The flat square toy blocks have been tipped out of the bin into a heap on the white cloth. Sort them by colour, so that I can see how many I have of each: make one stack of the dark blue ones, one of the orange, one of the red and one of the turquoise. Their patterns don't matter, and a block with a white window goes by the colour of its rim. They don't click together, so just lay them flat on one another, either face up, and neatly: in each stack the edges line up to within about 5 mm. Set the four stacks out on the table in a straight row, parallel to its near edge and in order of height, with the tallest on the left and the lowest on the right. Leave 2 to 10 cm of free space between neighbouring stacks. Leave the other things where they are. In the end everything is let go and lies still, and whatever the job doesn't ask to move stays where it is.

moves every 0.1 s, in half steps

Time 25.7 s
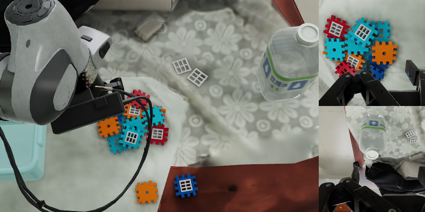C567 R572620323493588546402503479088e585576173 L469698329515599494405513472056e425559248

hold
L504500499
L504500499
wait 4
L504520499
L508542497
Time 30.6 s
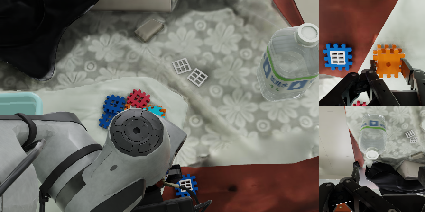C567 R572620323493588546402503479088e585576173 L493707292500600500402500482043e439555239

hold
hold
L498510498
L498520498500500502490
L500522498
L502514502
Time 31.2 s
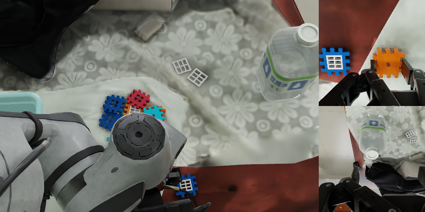C567 R572620323493588546402503479088e585576173 L493710292499600500402499482043e440557242

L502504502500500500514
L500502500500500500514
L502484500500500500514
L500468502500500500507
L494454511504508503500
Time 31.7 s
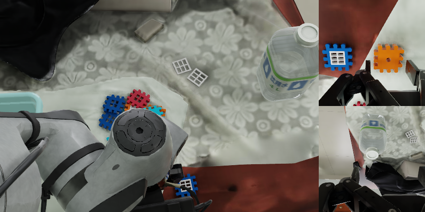C567 R572620323493588546402503479088e585576173 L494708293499600500402499483056e439556240

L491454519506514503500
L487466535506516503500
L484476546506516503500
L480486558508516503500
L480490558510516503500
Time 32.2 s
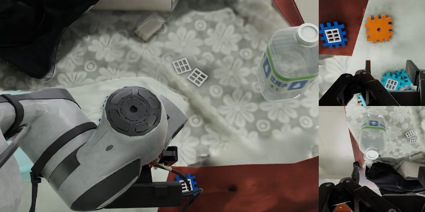C567 R572620323493588546402503479088e585576173 L490699303497600507400497498056e438553235

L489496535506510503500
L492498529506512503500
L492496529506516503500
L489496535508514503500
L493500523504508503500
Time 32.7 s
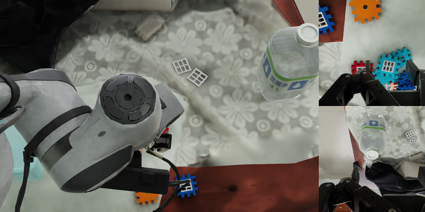C567 R572620323493588546402503479088e585576173 L487698313496599514401494511056e436554237

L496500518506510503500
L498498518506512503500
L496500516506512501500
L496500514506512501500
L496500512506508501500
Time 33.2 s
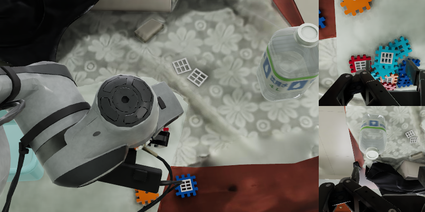C567 R572620323493588546402503479088e585576173 L486697317496598520403491521056e436555239

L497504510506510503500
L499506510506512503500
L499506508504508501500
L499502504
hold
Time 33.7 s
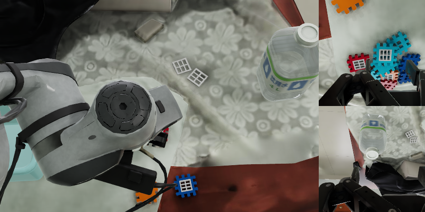C567 R572620323493588546402503479088e585576173 L485698318496597523404489527056e436556241

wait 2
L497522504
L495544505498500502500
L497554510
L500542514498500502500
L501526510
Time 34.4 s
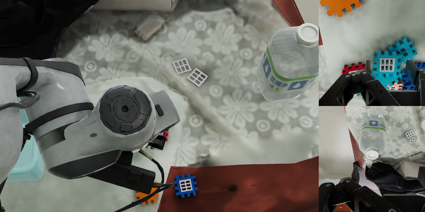C567 R572620323493588546402503479088e585576173 L485708320495598521404489527056e437560248

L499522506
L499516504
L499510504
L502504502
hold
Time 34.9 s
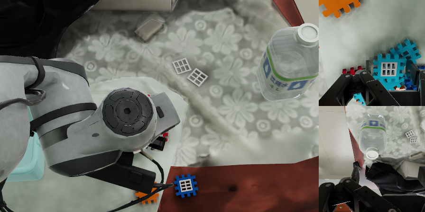C567 R572620323493588546402503479088e585576173 L484711320494598521404488527056e438562251

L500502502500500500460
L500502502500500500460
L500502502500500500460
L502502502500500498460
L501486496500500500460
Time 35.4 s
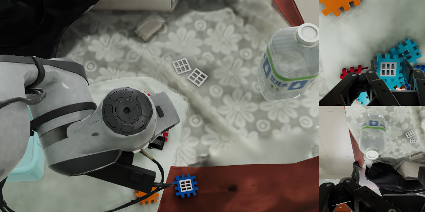C567 R572620323493588546402503479088e585576173 L485711321495598521404489527043e438561251

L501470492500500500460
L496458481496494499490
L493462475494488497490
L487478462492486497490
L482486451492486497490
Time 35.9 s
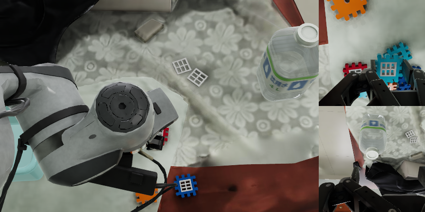C567 R572620323493588546402503479088e585576173 L483703315495598518402491519043e436557242

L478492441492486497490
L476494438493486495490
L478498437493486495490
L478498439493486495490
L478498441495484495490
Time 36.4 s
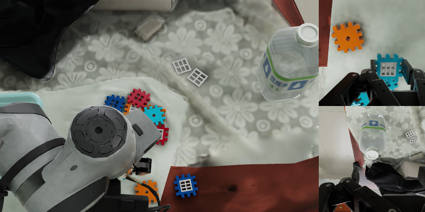C567 R572620323493588546402503479088e585576173 L478703299496599511400495505043e435552232

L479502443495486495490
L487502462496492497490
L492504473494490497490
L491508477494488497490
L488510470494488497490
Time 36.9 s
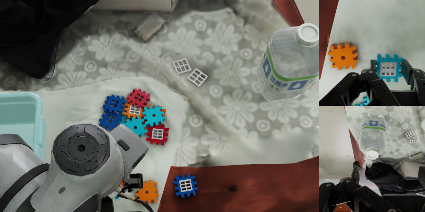C567 R572620323493588546402503479088e585576173 L474704290498600505400498494043e436551227

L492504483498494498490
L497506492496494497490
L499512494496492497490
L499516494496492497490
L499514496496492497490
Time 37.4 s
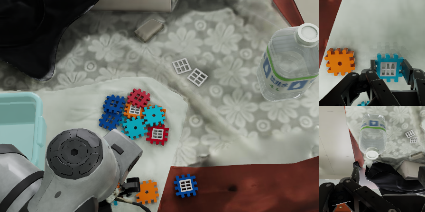C567 R572620323493588546402503479088e585576173 L474707288499600503401500488043e436551228

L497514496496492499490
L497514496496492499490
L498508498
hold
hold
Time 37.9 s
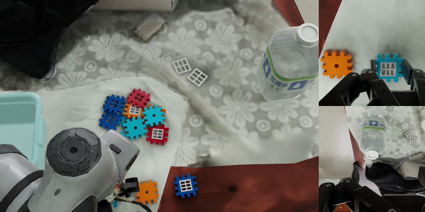C567 R572620323493588546402503479088e585576173 L473709287500600500401500483043e436552232

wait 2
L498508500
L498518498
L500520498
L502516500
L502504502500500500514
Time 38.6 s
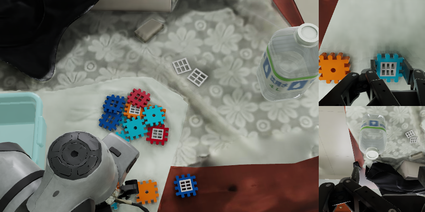C567 R572620323493588546402503479088e585576173 L473712287500600500401500484043e435553235

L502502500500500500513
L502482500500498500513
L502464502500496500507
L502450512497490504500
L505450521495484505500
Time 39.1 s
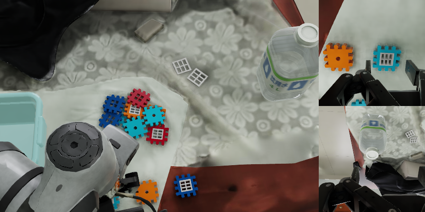C567 R572620323493588546402503479088e585576173 L473705289498600500402498478056e436551228

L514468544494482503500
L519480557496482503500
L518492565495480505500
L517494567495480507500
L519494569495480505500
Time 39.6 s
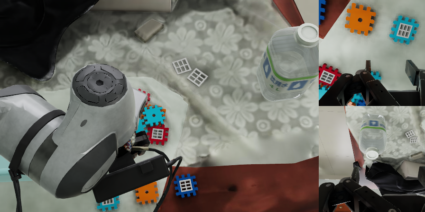C567 R572620323493588546402503479088e585576173 L477700303495600496407494463056e435553234

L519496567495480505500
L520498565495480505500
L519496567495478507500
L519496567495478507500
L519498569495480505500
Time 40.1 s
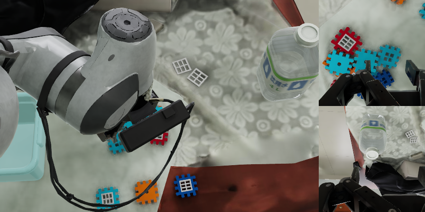C567 R572620323493588546402503479088e585576173 L482699320491599491417488445056e436560248

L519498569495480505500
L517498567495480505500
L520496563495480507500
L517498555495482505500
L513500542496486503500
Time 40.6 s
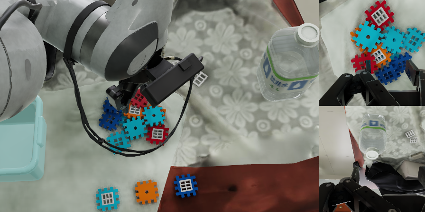C567 R572620323493588546402503479088e585576173 L486698338489598486430482431056e440569261

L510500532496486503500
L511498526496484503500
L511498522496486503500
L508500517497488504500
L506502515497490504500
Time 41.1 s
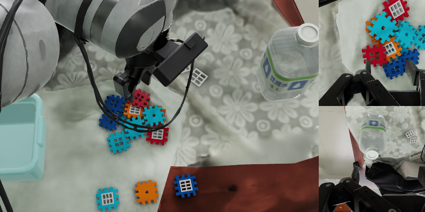C567 R572620323493588546402503479088e585576173 L488698344487598482439478424056e442575265

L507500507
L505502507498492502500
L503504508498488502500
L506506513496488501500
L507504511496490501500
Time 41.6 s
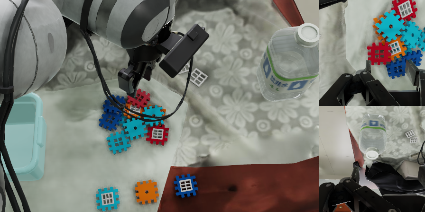C567 R572620323493588546402503479088e585576173 L488698347487597480447476419056e443578268

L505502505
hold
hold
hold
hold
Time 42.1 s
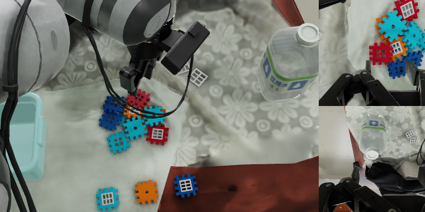C567 R572620323493588546402503479088e585576173 L489698347487597478448475418056e444579269

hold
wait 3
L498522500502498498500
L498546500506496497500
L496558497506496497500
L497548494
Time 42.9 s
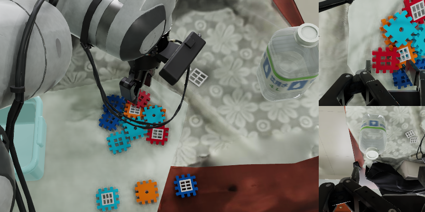C567 R572620323493588546402503479088e585576173 L488707346489597480450478417056e444581270

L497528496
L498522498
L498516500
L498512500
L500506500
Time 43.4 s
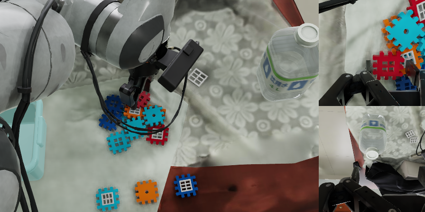C567 R572620323493588546402503479088e585576173 L488712346489597480450478416056e444582271

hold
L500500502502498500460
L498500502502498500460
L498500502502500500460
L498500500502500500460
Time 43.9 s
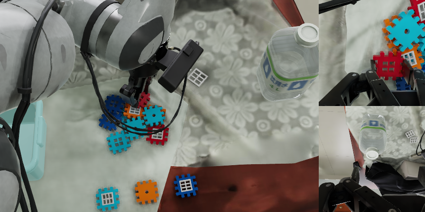C567 R572620323493588546402503479088e585576173 L488712346489598481450478416043e444582271

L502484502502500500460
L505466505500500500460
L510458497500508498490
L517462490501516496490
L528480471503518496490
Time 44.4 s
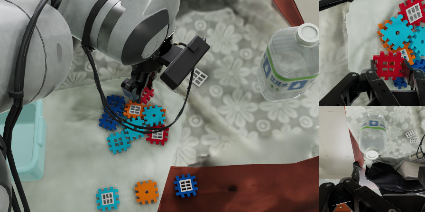C567 R572620323493588546402503479088e585576173 L491704345489598483444480420043e444578268

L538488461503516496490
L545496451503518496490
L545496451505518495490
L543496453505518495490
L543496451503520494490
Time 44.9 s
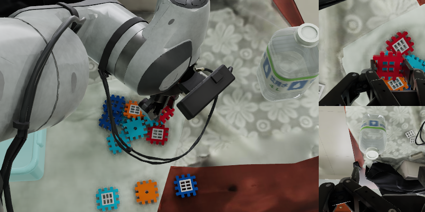C567 R572620323493588546402503479088e585576173 L503703332490599488430485430043e446573262

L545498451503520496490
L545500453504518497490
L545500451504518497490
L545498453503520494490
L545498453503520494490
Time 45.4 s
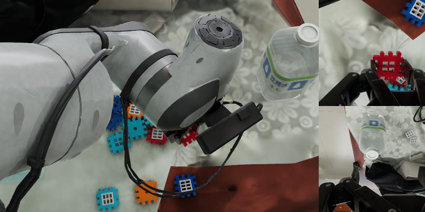C567 R572620323493588546402503479088e585576173 L514703321492599491419489443043e449570258

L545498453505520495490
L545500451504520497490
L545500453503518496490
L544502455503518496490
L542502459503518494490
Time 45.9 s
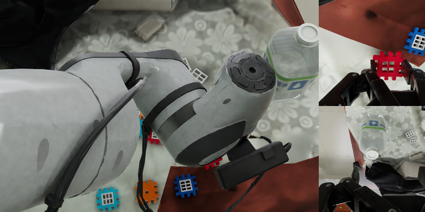C567 R572620323493588546402503479088e585576173 L527703307495600496408494460043e452568254

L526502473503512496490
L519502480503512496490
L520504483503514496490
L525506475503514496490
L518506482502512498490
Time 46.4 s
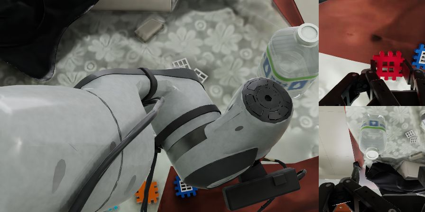C567 R572620323493588546402503479088e585576173 L533704301497600498404497471043e454568252

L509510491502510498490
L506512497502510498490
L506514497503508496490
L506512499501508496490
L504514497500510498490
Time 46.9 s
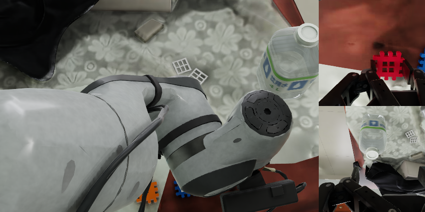C567 R572620323493588546402503479088e585576173 L534708299499600500402499480043e455569253

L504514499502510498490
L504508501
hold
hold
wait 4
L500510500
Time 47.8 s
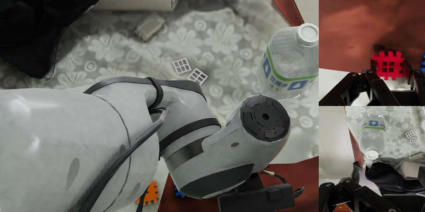C567 R572620323493588546402503479088e585576173 L535709299500600501401500484043e455569254

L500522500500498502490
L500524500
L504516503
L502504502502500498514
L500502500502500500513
